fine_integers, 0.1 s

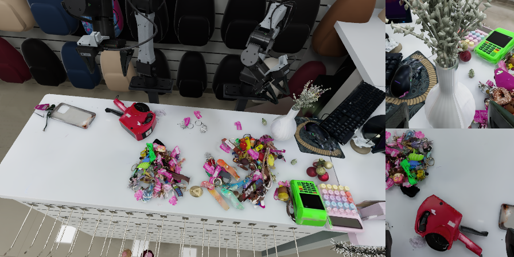R 273 -273 309, 49 1 -87, -1 -100 -2, 98. L 198 303 188, 64 67 -36, 72 -69 -2, 68. Camera 766 3 748, -57 -1 -82, -8 100 4
27340,-27295,30945,-30280,279,-7927,9820,19850,30338,18761,-20999,-8770,-14233,6804

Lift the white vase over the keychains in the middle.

27339,-27293,30946,-30279,279,-7927,9820,21666,31966,18133,-19562,-9096,-14887,6762
